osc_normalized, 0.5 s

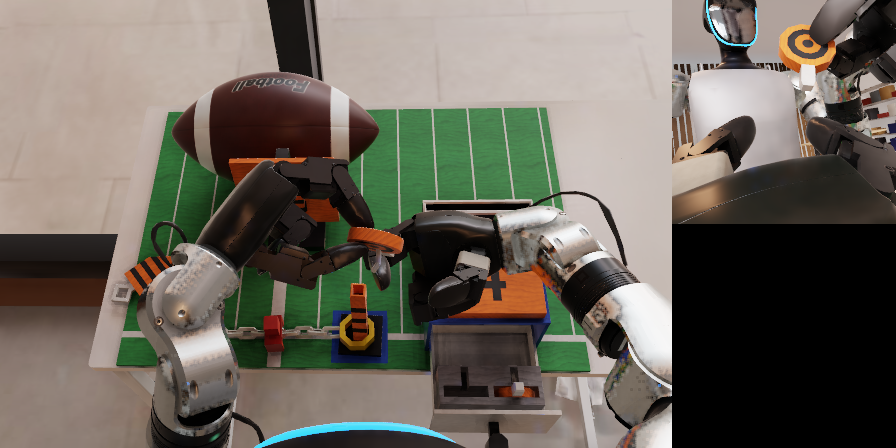R 257 -44 223, -73 46 50, 43 88 -18, 39, tips -14 60 130, -15 107 127, -48 44 59. L 274 -6 285, -14 -90 -40, 90 -29 32, 9, tips 6 79 121, 8 95 127, 47 44 55. Camera 3 -6 757, 52 3 -85, -3 -100 -5

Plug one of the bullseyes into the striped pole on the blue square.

[-0.081, -0.104, -0.130, -0.143, -0.545, 0.076, 0.08, 0.000, 0.000, 0.000, 0.000, 0.000, 0.000, 0.000, 0.000, 0.000, 0.000, 0.000, 0.000, 0.000, 0.000, 0.000, 1.00, 0.000, 0.000, 0.000, 0.000, 0.000, 0.000, 0.000, 0.000, 0.000]
